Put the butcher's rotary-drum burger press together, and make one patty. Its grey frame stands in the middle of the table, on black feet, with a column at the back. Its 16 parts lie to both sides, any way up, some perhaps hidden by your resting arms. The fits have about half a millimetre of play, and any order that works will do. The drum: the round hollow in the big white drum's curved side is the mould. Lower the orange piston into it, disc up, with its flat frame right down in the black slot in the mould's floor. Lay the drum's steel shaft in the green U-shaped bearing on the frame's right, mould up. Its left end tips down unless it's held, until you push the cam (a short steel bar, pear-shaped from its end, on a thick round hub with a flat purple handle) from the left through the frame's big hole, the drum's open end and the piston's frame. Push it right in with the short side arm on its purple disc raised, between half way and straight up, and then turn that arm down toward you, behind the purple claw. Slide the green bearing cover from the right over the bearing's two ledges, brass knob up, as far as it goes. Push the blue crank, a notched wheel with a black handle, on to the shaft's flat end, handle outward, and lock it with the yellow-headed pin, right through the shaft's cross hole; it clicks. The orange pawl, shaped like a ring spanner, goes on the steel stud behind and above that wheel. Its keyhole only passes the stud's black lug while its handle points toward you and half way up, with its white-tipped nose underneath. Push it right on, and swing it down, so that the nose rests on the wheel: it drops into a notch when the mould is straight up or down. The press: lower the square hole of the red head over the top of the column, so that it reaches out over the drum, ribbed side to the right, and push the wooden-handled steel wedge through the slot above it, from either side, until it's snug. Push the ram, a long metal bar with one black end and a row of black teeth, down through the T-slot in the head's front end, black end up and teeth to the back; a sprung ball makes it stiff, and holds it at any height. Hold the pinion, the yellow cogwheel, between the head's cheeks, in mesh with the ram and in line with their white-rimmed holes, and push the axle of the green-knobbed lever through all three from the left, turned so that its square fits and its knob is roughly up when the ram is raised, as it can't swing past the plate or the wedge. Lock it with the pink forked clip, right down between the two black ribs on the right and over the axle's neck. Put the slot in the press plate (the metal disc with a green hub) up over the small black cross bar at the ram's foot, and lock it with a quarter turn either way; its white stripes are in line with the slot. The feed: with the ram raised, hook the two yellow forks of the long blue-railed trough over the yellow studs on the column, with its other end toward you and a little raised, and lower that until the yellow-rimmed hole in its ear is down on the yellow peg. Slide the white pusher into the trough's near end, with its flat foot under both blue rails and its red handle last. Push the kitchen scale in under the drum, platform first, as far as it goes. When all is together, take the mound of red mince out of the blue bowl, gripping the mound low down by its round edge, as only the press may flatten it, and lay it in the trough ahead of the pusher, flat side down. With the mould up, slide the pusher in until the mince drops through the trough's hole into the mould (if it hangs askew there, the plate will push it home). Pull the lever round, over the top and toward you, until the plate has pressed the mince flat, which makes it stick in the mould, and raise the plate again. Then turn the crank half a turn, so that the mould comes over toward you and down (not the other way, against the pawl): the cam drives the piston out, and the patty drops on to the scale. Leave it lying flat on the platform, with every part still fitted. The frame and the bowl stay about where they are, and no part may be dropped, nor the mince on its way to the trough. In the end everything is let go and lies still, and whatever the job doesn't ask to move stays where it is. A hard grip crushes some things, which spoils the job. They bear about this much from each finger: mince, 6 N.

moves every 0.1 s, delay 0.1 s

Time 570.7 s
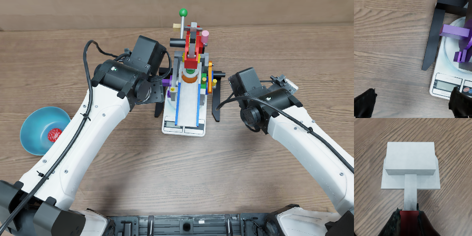C570 R564657318546577545570500428012 L471647324491592539599503515064

R461469491504492505490 L462492510499497500500
R469473494505494505490 L471491510500498500500
R470474492504494505490 L472492508500499500500
R468475488503493504490 L469492507500498499500
R461473487502491504490 L462493506500497499500
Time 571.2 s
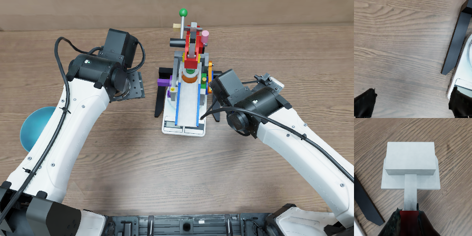C570 R550650315539578549578501437012 L457647326488593534597504524064

R470478491502494504490 L470493505500498500500
R470481490502494503490 L471493503500499500500
R468485486500492502490 L468494501499498499500
R462485483499490501490 L461495500499496499500
R471488487500493502490 L470494501
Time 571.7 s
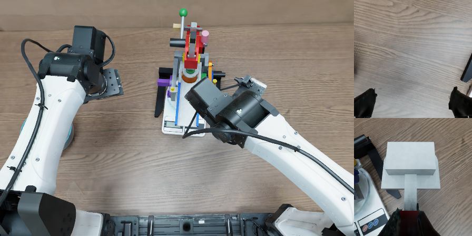C570 R536643309530579554586502448012 L441648325486594530594504533064

R471489485500492502490 L471495500500499499500
R470490480498490501490 L467495497499498499500
R464488477498488501490 L460496495499497499500
R473491483499491502490 L471496498
R475493481499491501490 L472496496500499499500
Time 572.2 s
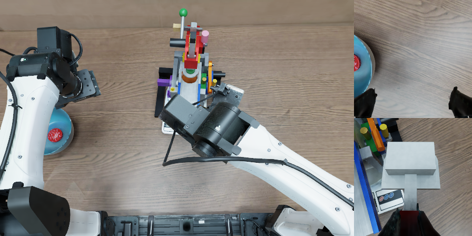C570 R522639301521580557593502463012 L426648323485595527591503540064

R475493477498489500490 L468497493499498499500
R469492473498486500490 L461498490499496498500
R478494480498490501490 L472498494
R481497481498491500490 L473498492500498499500
R482499479498490500490 L470499489500498498500
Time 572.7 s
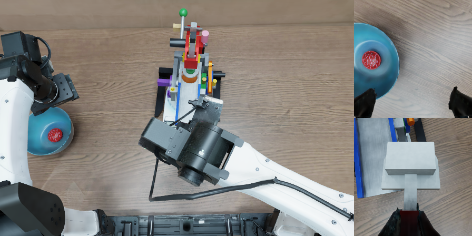C570 R513638294513581557597501475012 L415649319485596524588502547064

R478499475498487500490 L463500485499496498500
R480502477498488499490 L462501482499495498500
R484506480498489499490 L467502482499496498500
R488507485498491498490 L474502486499498498500
R494511492498493498490 L479502487499499498500
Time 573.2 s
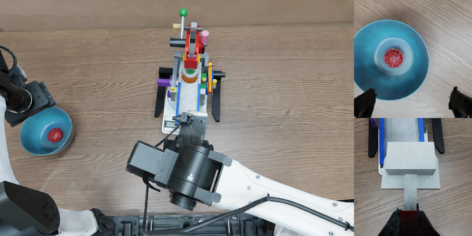C570 R505639286504582557599503489012 L399649311484596522582501557064

R499515497499496497490 L483503489499499498500
R503517499499497497490 L484503490
R504514499499498497490 L489503492499500498500
R505511500499498497490 L491503493
R505509500499498497490 L493503494499500498500
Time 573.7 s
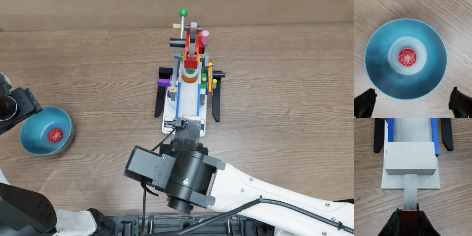C570 R503643286502582557600503491012 L393649307484596521580500561064

R506510500499498497490 L492503495
R506510499499498497490 L493504495499500499500
R506510500499498497490 L495504497
R506510502 L498504498
R506509502 L499503499
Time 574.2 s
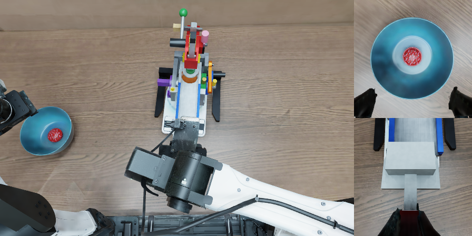C570 R502645286502582558600503492012 L391649305484597521578499562064

R507506500 L499503499
R506505499 L498503500
R506504499 L498503500
R506504499 L499503500
R506504499 L499503500
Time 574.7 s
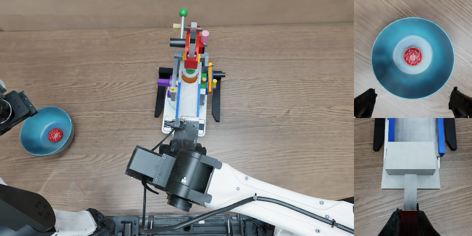C570 R502646286502582558600503493012 L391649305484597521579500562064

R506504499 L500503500
R506504499 L500503500
R505504498 L500503501
R504503498 L500503500
R503503498 L500502500
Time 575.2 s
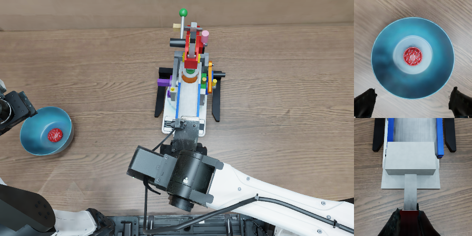C570 R503646287502581558600502494012 L391649305485597521579499561064

R502503498 L500502500
R502503498 L500502500
R497497500
R496495502
R497494502
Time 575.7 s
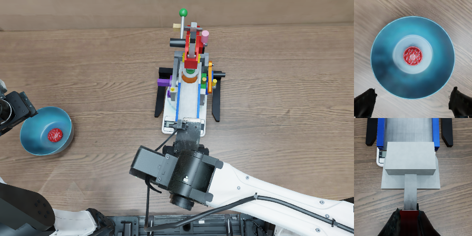C570 R505648286504583555600500494012 L391650305485597520579499561064

R497495502
R497494502
R497494502
R497494502502501502490
R497494502502500502490
R497495501
R498496501
R499497501
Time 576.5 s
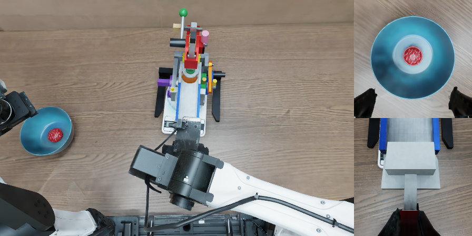C570 R504647286503582556600500494012 L391650305485597520579499561064

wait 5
R500500502501501501490
R501501505
R501502505
R502503504
R503505503
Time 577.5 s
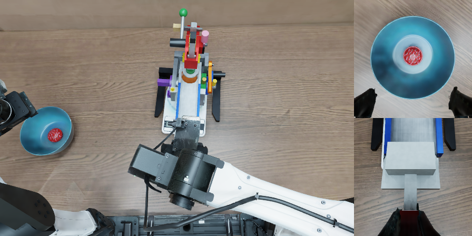C570 R503647287502582557600503493012 L391650305485597520579499561064

R503506502
R504507501
R504508501
R504508502
R505508502
R505508503
R505508504
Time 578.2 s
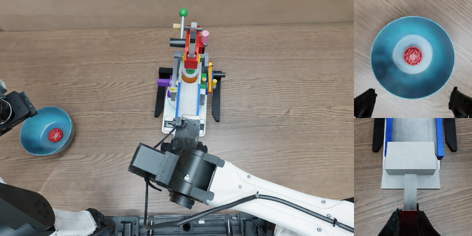C570 R503647288501582557600503493012 L391650305485597520579499561064

R505507505
R506507506501501498490
R505508506502500498490
R505508505503500498490
R505509504504500497490
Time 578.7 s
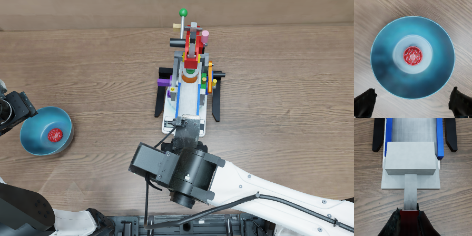C570 R503647288501582558600504494012 L391650305485597520579499561064

R504509505505500497490
R504510505506501496490
R504510505506501497490
R504510505506501497490
R504510505505501497490
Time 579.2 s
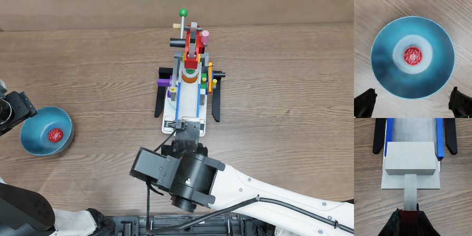C570 R503648287501579561600503495012 L391650305485597520579499561064

R504510505505502497490
R504510505506502498490
R504510506506502498490
R505510506506502497490
R505510508507502497490
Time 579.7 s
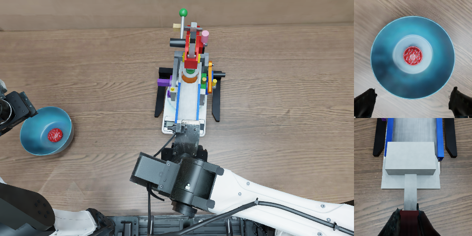C570 R503648287501576565600502496012 L391650305485597520579499561064

R505510509508502497490
R504511510507502498490
R503511511507502498490
R504510511506503498490
R505509510505503497490
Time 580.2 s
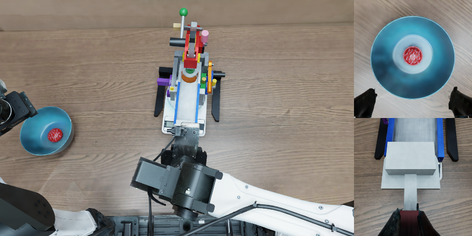C570 R502649288500574568600504496012 L391650305485597520579499561064

R506509509504503497490
R506509509504503496490
R506509509504503496490
R506509509504503497490
R506509509504503497490
R506509509504503497490
R506509509504503497490
R506508509504503497490
R506508509503503497490
R506508509503503497490
R506508509504503497490
R504506506502502498490
R502504503501501498490
R502502503499502499490
R501500502498502500490
R500498502497502500490
R499498501496501500490
R499501500495501500490
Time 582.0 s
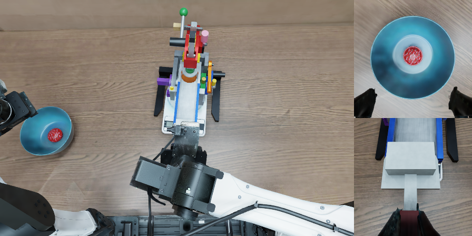C570 R502647288500574568600505495012 L391650305485597520579499561064

R499506499494501499490
R499508498494501499490
R499508498494501498490
R499508498494501498490
R499508498494501499490
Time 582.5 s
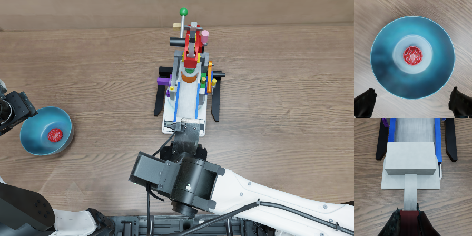C570 R502646288500576565600504495012 L391650305485597520579499561064

R499508498495501499490
R500506498495501499490
R499503499496501499490
R500501500496501500490
R500500500497501500490
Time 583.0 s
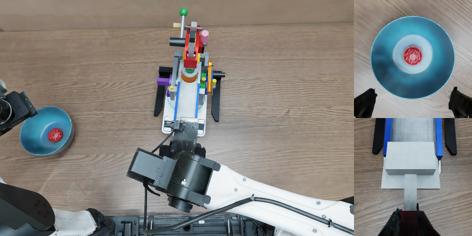C570 R502648288502580561600503493012 L391650305485597520579499561064

R500499499
R500499499498501499490
R500499500498501499490
R500499501
R501499501498501499490
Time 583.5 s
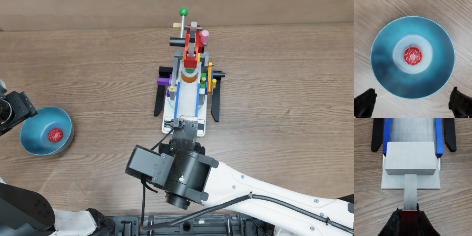C570 R502648288503581558600502492012 L391650305485597520579499561064

hold
hold
hold
hold
hold
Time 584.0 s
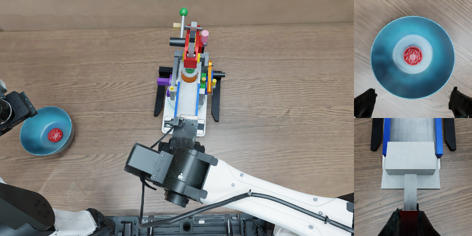C570 R502647288503582557600502491012 L391650305485597520579499561064

hold
R500500499500500501490
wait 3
R502500499
R502501499
R502501499
R502501499501499500490
R502501499
R502501500
R502499502501500501490
R501498502
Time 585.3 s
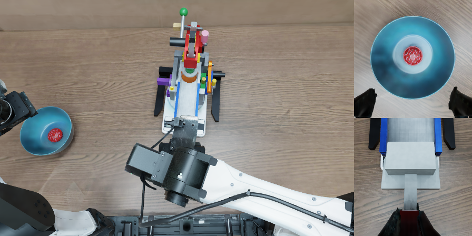C570 R502648288504582557600502491012 L391650305485597520579499561064

R501498502
R501500502
R501500502
R502501502
R502501502
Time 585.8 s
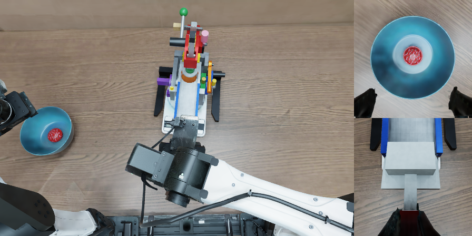C570 R502648288503582557600503491012 L391650305485597520579499561064

hold
hold
R501500501
hold
R500501501
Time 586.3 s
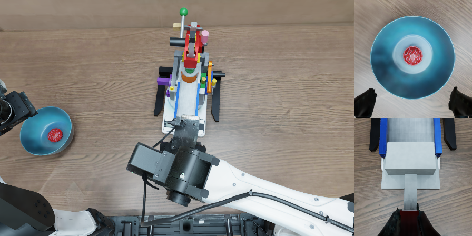C570 R503649288503582557600503491012 L391650305485597520579499561064

hold
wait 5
R500501501501499498490
R501500504502500498490
R503500507503501498490
R502501505504501499490
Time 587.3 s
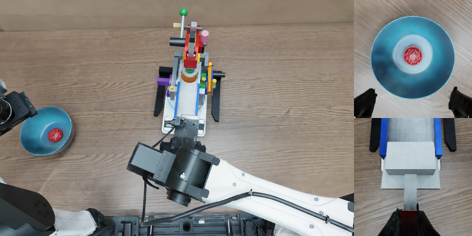C570 R503649289503581558600502491012 L391650305485597520579499561064

R501502503506501499490
R500502502507501498490
R500502502508501498490
R500503502508501499490
R501503502508501498490
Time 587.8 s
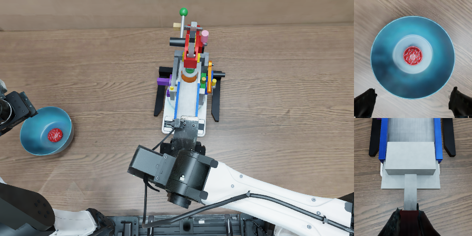C570 R503650290504577564600501492012 L391650305485597520579499561064

R502502502508501499490
R501502502507501499490
R501502502506501500490
R499502501505501500490
R499501499503501500490
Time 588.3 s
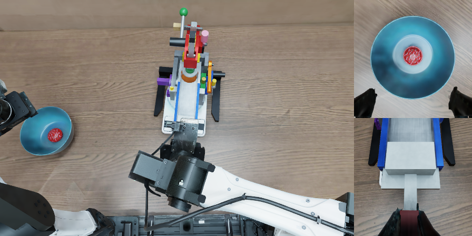C570 R503651292505572570600501491012 L391650305485597520579499561064

R499501498
R499501498
R499501498
R499501498
R499500498
R499500498
hold
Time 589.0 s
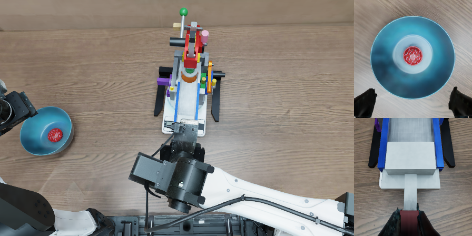C570 R503651291505571571600502491012 L391650305485597520579499561064

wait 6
R501500504
R502500506
R502499508
R501499509
R501499510
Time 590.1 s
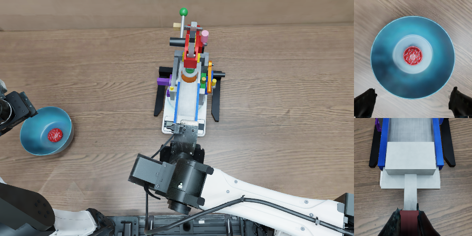C570 R503651291505571571600502491012 L391650305485597520579499561064

R501499510
R501500509
R501500508
R501500506
R501500505
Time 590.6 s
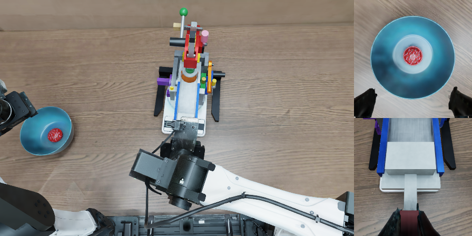C570 R503651293505571571600502491012 L391650305485597520579499561064

R501500505
R501500505
R500500504
hold
hold
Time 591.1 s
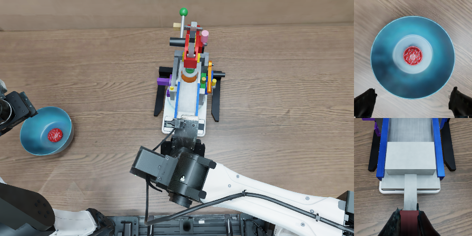C570 R503651294505571571600502492012 L391650305485597520579499561064

hold
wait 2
R500499501
R500497502
R500498502500500500525
R500497501500500500525
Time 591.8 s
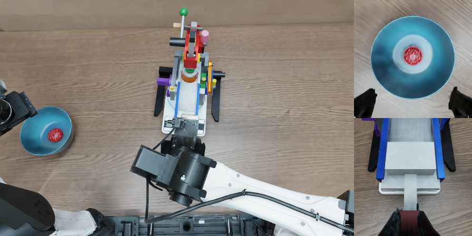C570 R503651294505571571600501491018 L391650305485597520579499561064

R499498501500500500518
R498498499
R498498499
R498499499
R496491492500500503500 L500513500498501498500
R494484485500501504500 L500526500496503497500
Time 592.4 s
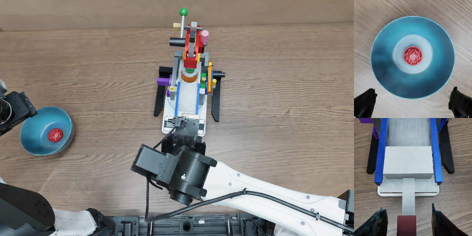C570 R504651295506570571600501491036 L391650305485597520579499561064

R494478481500501504500 L501541500494504496500
R493476479501501505500 L502551498492504494500
R495481485501501505500 L503540496493503495500
R503483487501501504500 L504537495494503496500
R512482486500500503500 L504537495496503496500
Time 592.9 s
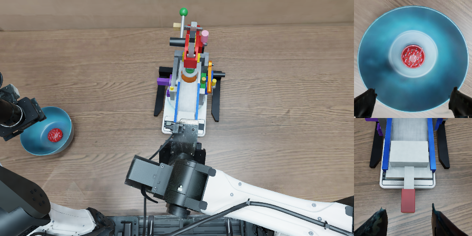C570 R505645288508571570600497492036 L390665306490598514581500558064

R524482486501500503500 L504537494495503496500
R531483489501500504500 L505533493495502495500
R531491491 L504523495497502497500
R530500493 L504514496498501498500
R527506495500501498500 L504510496
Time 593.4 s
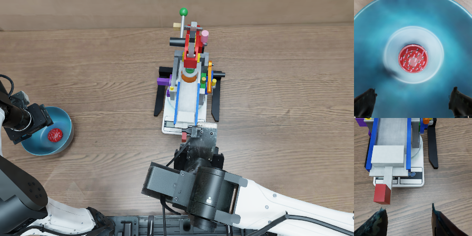C570 R513640285504570571600502492036 L391673305492599511582500557064

R526507496 L504509496
R523505497 L504509496
R519504497 L504509496
R516503497 L503506497
R515504498 L501504499
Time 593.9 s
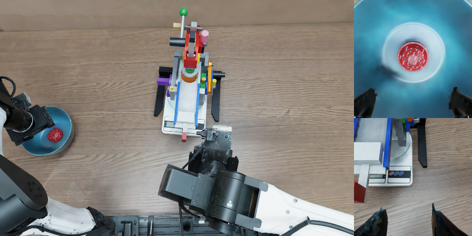C570 R520641284506570571600500491036 L391674304493599509582500557064

R515505498
R514505498500501500500
R513505498
R510504498
R508503498
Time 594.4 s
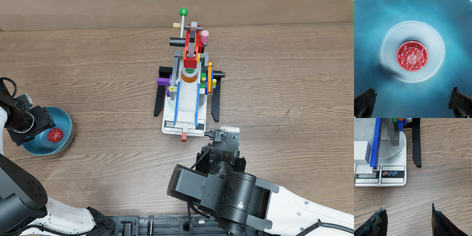C570 R524642284507570571600500490036 L392675305494599509583500556064

R505503498
R505504499
R505504499
R505503498
R503502498
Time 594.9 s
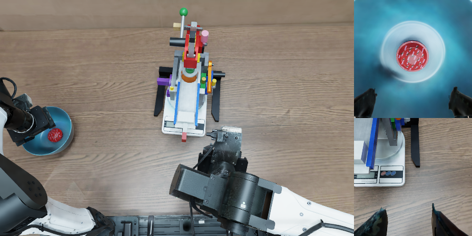C570 R525642284507570571600500490036 L391675304494599509583500556064

R502501499
hold
hold
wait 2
L500509500
L500518501
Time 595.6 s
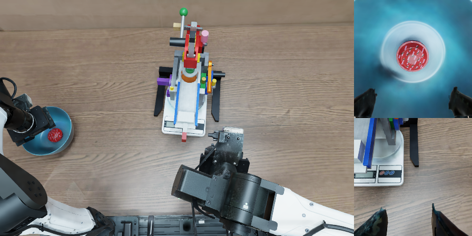C570 R525643284507570571600500490036 L391676305493599510583500556064

L501524500
L501525500
L500523502
L499522502
L500514501
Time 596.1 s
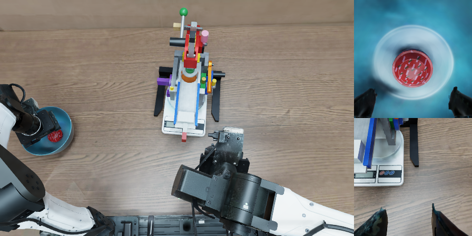C570 R525643284507570571600500490036 L391687306494599510583500556064

L501511501
L500509502
L500510502
L501510500
L501508501
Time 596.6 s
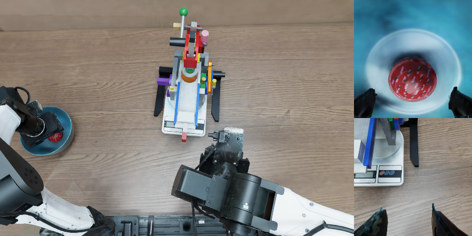C570 R525643284507570571600500490036 L390691306494599510583500556064

L502507502500501500500
L502505502
L503506502
L502506502
L502507502
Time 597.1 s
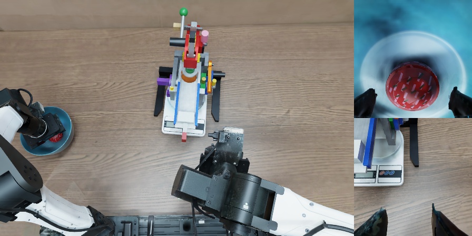C570 R525643284507570571600500490036 L390694306493599510583500556064

L502507502
L502505502
L502502502
L502500502
L502500502
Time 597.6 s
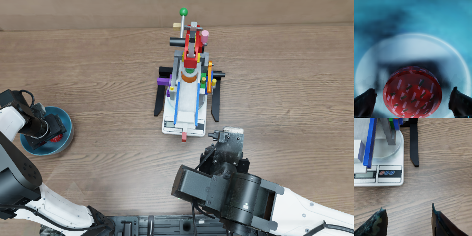C570 R525643284507570571600500490036 L390695306494599510583500556064

L502500502
L502500502
L502500502
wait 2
L500499501500500500495
L500499501500500500495
L500499501500500500495
L500499501500500500495
L500499501500500500495
L500499501500500500495
